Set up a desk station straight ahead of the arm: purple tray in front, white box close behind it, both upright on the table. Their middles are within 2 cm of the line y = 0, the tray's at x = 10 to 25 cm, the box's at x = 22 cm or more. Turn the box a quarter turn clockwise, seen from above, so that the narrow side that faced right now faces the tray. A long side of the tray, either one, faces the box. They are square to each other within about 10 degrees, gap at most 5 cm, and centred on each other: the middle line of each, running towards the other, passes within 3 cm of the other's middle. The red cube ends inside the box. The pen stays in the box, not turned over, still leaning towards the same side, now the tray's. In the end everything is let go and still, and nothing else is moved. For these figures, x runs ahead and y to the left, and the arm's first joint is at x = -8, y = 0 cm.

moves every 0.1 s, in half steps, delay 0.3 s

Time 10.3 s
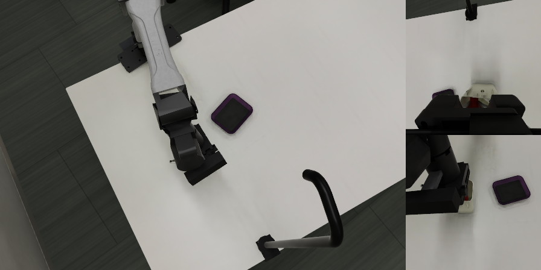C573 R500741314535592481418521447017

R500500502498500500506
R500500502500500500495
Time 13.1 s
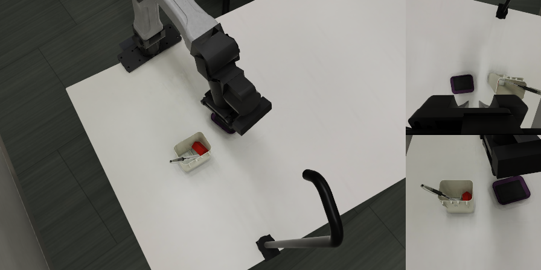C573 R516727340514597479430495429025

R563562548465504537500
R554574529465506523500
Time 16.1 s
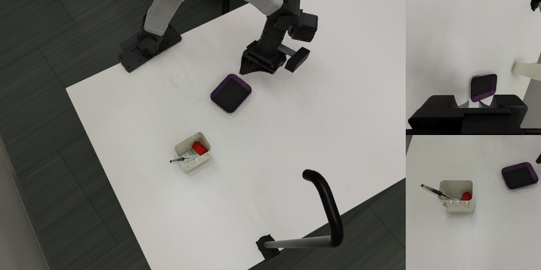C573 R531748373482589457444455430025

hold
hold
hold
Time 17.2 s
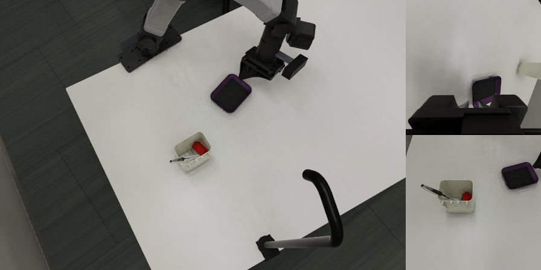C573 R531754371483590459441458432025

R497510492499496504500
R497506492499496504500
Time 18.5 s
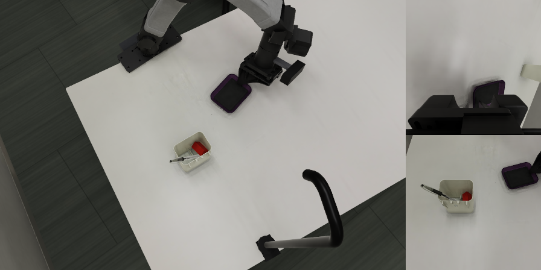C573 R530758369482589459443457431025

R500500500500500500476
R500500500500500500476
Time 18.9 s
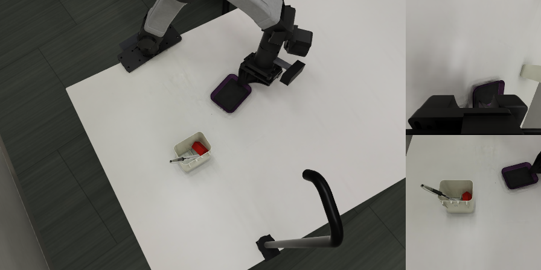C573 R530758369482589458443456431017

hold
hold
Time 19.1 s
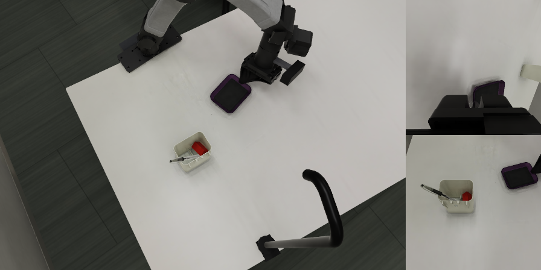C573 R530758369482589458443456431002

R506456497499502490499
R509410493498504482499
R463420477498514484499
R426438461496522482499
R392468450499530490499
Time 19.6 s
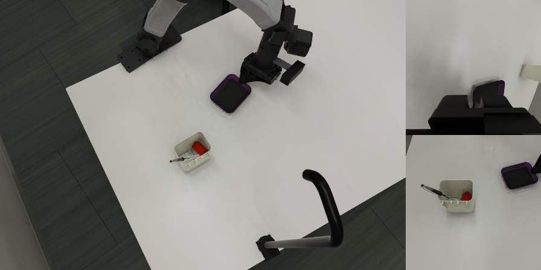C573 R528756369480589459444455431002

R382490447500530498499
R422508458499522496499
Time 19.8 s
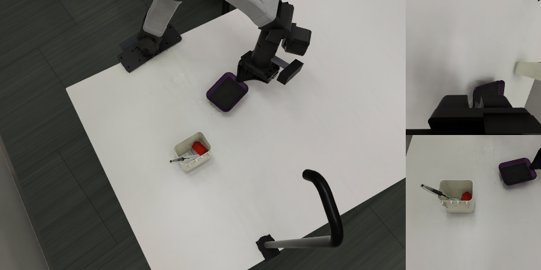C573 R526752367482589459439457434002

R452518470497512494499
R482526484500504498499
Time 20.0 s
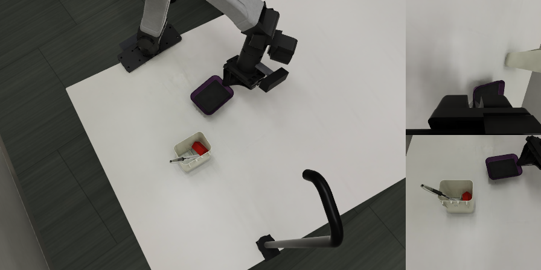C573 R512751361476589462431456442002

R493528495500500502499
R502516498
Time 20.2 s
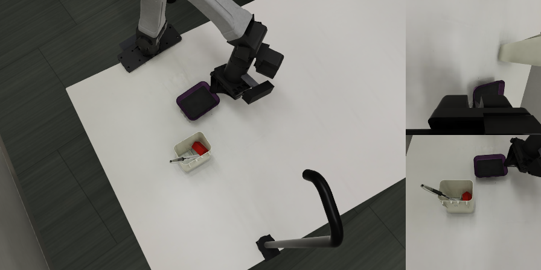C573 R507754358474589463428457446002

R498508502
R498498502
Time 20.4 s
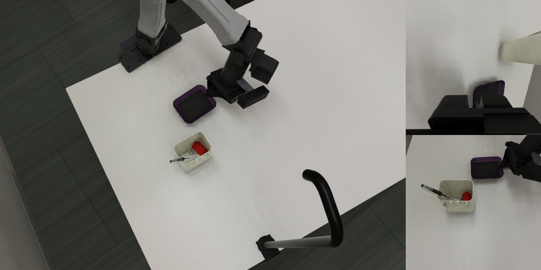C573 R506756357474589463427457446002

R502496500
R502496500
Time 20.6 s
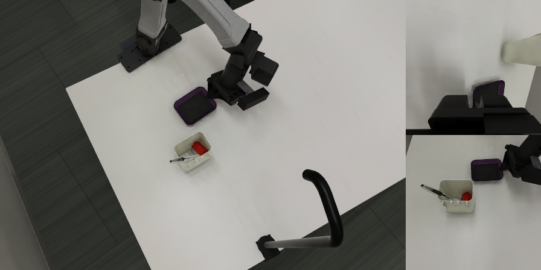C573 R506758357473589464428456446002

R502496500
R502496500
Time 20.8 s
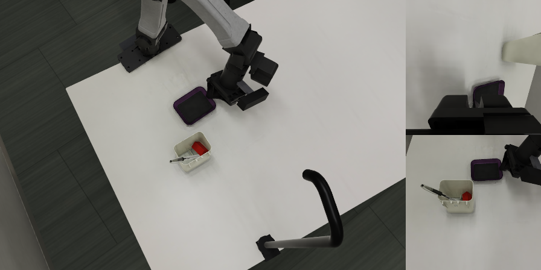C573 R506758357473589464428456446002

R502496500
R502496500
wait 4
R502498500500500500520
R502498500500500500520
R502498500500500498516
hold
hold
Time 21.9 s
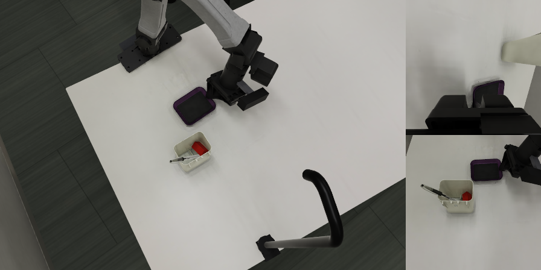C573 R506758357473589464428456446024

hold
hold
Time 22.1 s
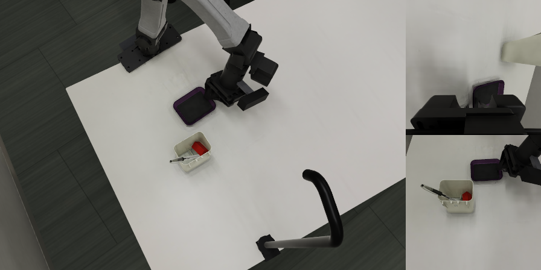C573 R506758357473589463428456446021

hold
R521450493496500488500
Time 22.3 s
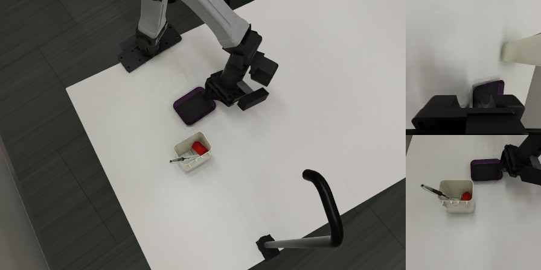C573 R506758357473589463428456446021

R539400487491500479500
R541374444491498463500
R534376407491498451500
R500392391500496458507
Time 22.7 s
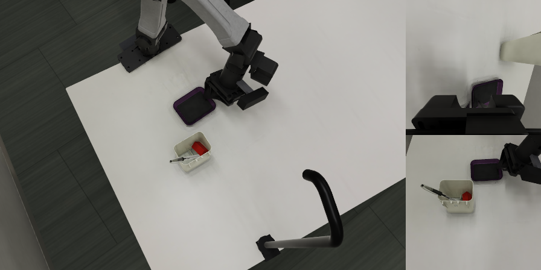C573 R506754357472589464428456446021

R486404393507492465507
R492422396514486466507
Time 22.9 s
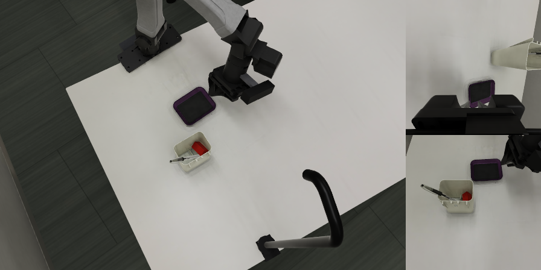C573 R510741350486590459422465449021

R496434396518484467500
R499456399520484465505
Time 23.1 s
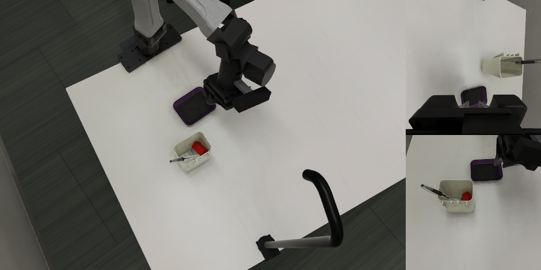C573 R508735342491591459418470451026

R501482403522486465500
R505542443521488475500
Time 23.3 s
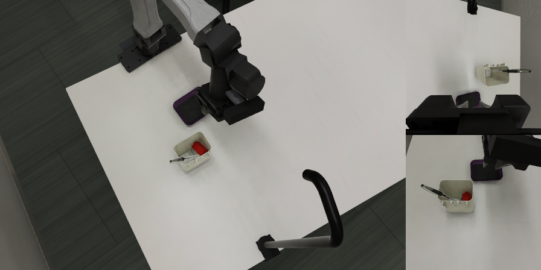C573 R505727333500592460415479451029

R513586474518488483500
R518598496515490490500
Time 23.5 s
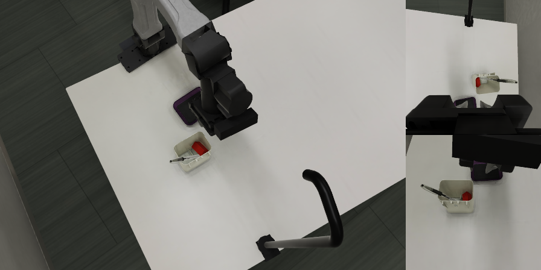C573 R503722321509593464414489450032

R513596506516492496500
R509574505512494498500
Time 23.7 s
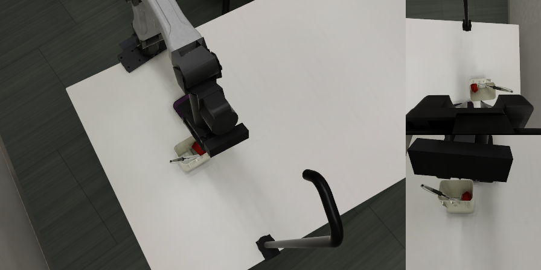C573 R503725316516592463414495449032

R505558505510496499500
R503546506510498501500
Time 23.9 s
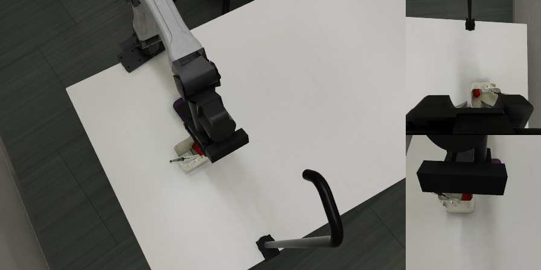C573 R504732317518592466415497447032

R503538508510500501500
R503532506508500501500
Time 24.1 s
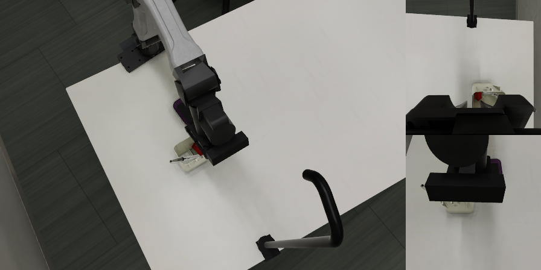C573 R505734316519592466416498446032

R503532506508500501500
R501530506508500501500
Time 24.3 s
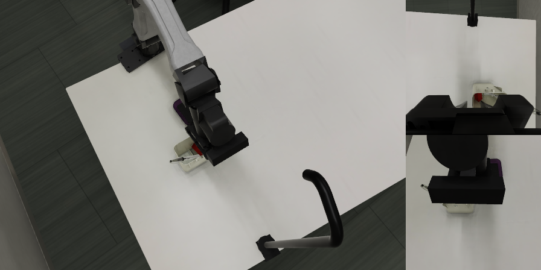C573 R505735317519592467416498446032

R501528506508500501500
R503524506508500501500
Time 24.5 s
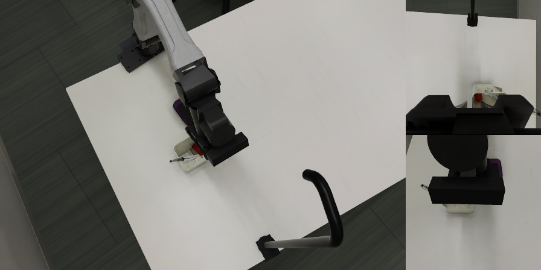C573 R505735317519592467416498446032

R502516502
R502506500
